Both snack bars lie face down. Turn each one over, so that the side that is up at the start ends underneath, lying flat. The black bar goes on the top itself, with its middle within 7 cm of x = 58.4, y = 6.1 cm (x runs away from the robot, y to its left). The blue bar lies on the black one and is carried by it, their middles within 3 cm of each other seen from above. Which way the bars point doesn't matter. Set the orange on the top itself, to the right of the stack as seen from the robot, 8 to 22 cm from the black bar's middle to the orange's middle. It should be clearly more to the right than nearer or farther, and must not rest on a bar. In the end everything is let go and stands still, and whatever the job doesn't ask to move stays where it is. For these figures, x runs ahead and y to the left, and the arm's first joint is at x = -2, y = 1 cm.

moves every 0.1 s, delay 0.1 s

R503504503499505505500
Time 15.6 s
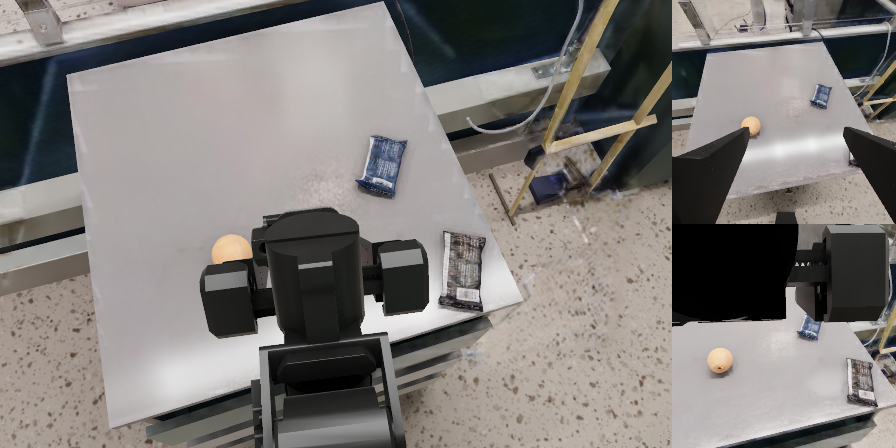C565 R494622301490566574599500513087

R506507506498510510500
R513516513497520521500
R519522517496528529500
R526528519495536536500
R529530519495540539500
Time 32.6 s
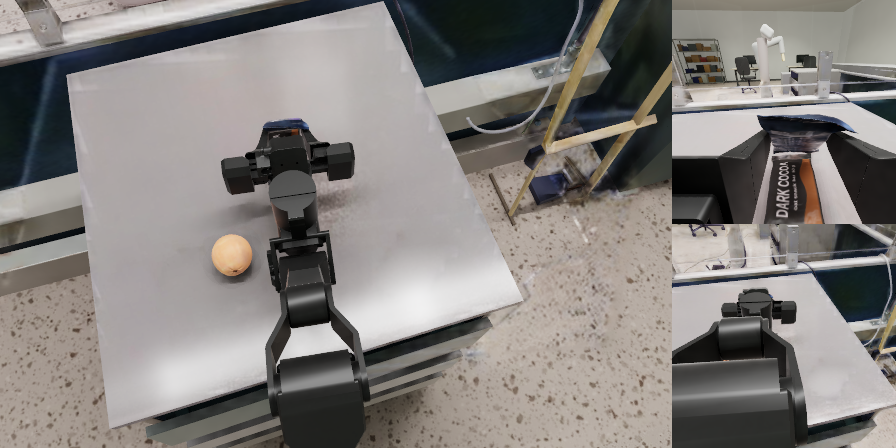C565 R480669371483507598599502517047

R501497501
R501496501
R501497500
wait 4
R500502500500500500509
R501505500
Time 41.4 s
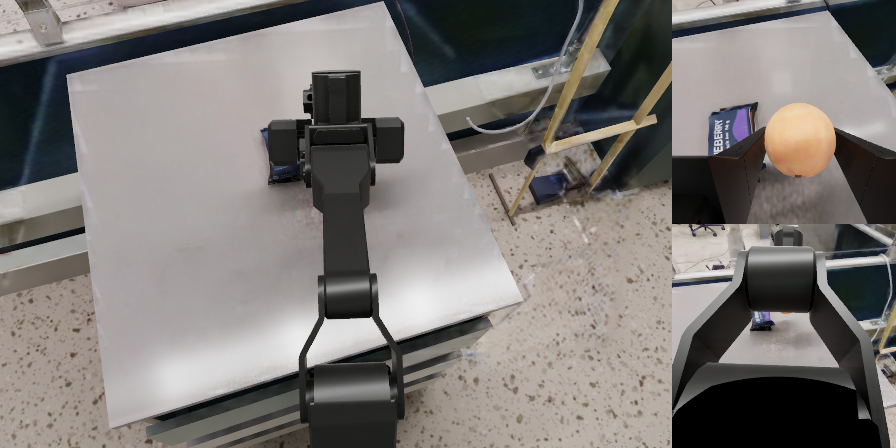C565 R504675372499572569600502500053

R529522514500505500500
R518518508501503500500
R506512504
R502510501
R500506500
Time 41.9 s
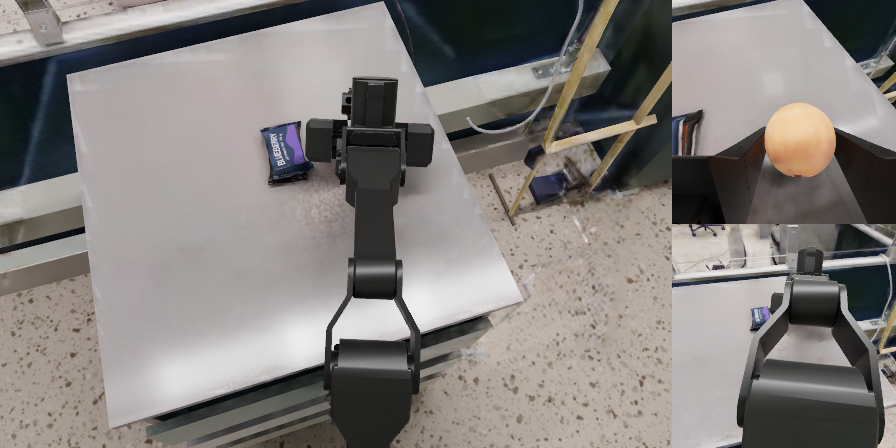C565 R513684376503572570600502494053

R500504500
R500502500499500500534
R500501500500500500534
R500501500500500500522
hold
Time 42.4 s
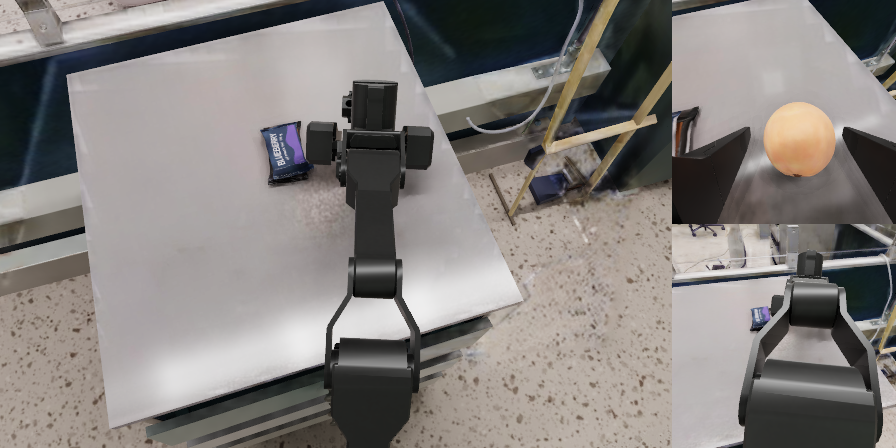C565 R513685375503572570600502495088

hold
hold
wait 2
R500496497
R500493495
R500484488
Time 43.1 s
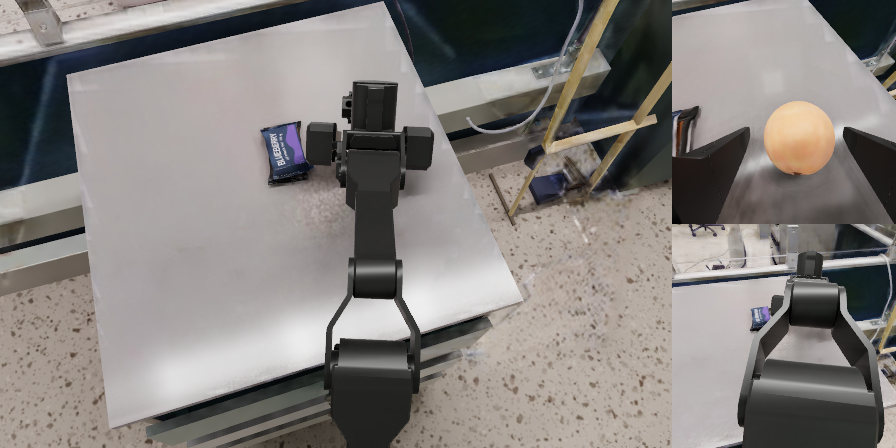C565 R513684375503572569600502495086

R499476483
R496472475498500500500
R493472471497499500500
R488472464494498500500
R484473459493497500500
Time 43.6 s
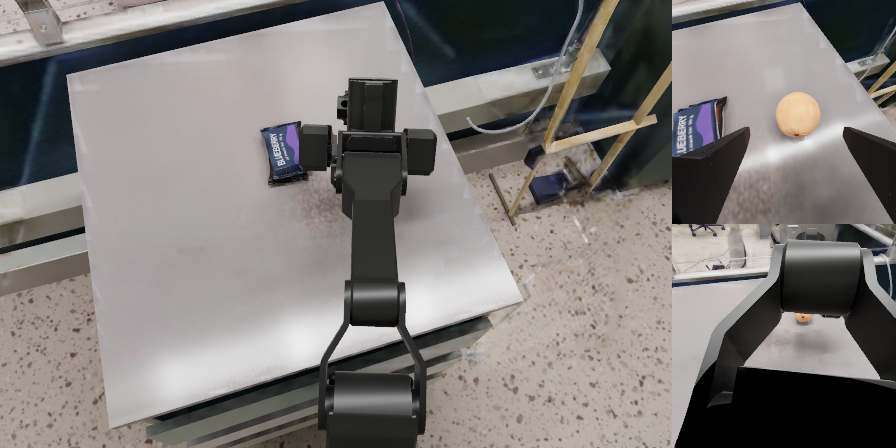C565 R510671362502575567600502496086

R483476459492497500500
R485479461492497500500
R490486470494498500500
R494491480497499500500
R497497491
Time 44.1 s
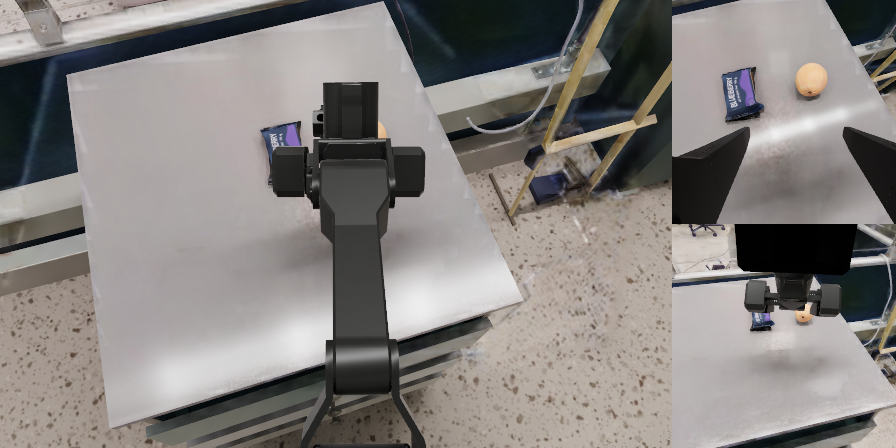C565 R503661346499581558600501500086

R499498497
hold
hold
hold
hold
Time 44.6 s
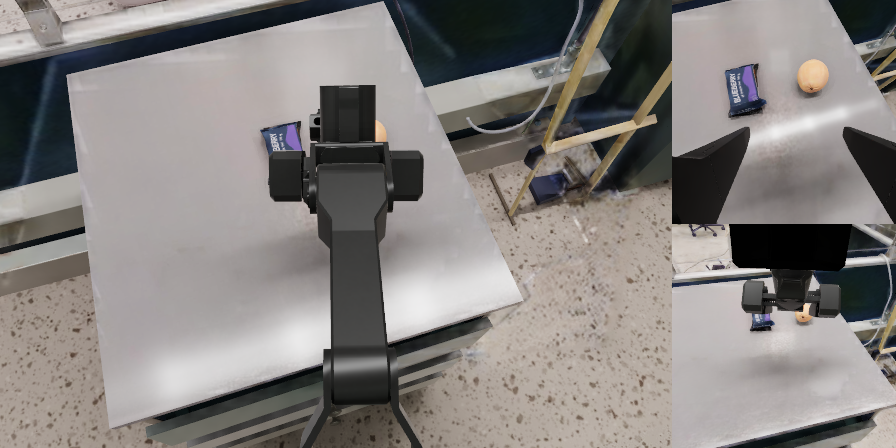C565 R503661345498582558600501501086

hold
hold
hold
hold
hold
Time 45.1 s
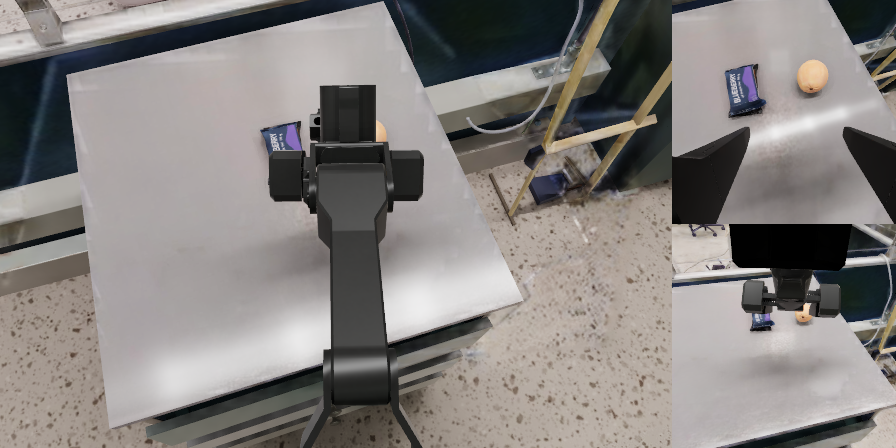C565 R503660345499582558600501501086

hold
hold
hold
hold
hold
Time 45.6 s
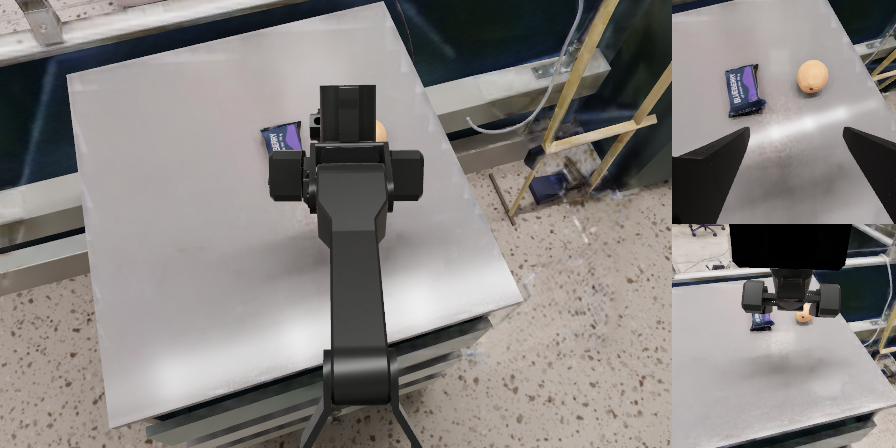C565 R503660345499582558600501500086

done
